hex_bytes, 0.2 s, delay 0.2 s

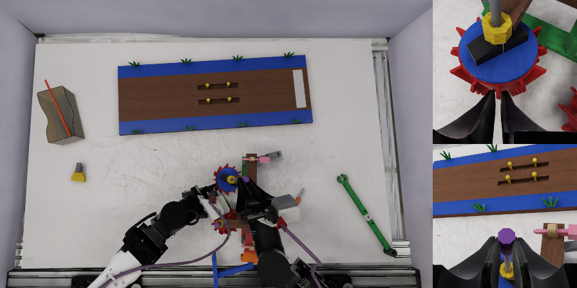R 73 630 -4, -21 15 97, 95 25 17, 13. L 1 749 -21, 74 45 49, 49 13 -86, 3. Camera 841, 1 99 13, 100 -1 0

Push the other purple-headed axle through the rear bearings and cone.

7BF80380B800800800E02800800800800800800FFF
